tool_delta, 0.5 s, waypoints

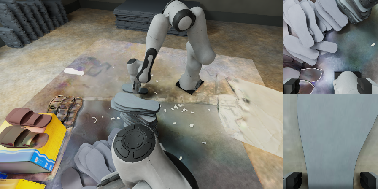R -25 812 794, 17 99 -3, 19 -1 98, 77. L -12 490 78, 0 100 -3, 93 1 37, 78. Camera 832, 0 74 67, 100 0 0

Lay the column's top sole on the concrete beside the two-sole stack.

R454449325500500500501 L500500500
